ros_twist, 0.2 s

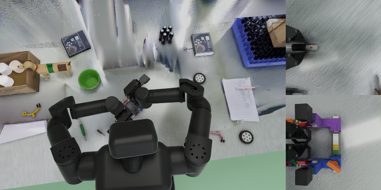R 365 1 60, 0 0 -100, -69 -72 0, 11. L 224 61 20, 0 0 -100, 68 73 0, 17. Camera 43 -41 1224, 30 -1 -96, -4 -100 -1

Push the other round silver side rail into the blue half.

right_twist: {linear: {x: 0.000, y: 0.000, z: 0.000}, angular: {x: 0.00, y: 0.00, z: 0.00}}
right_gripper: {position: 0.000}
left_twist: {linear: {x: 0.031, y: -0.030, z: -0.001}, angular: {x: 0.00, y: 0.00, z: 0.00}}
left_gripper: {position: 0.000}
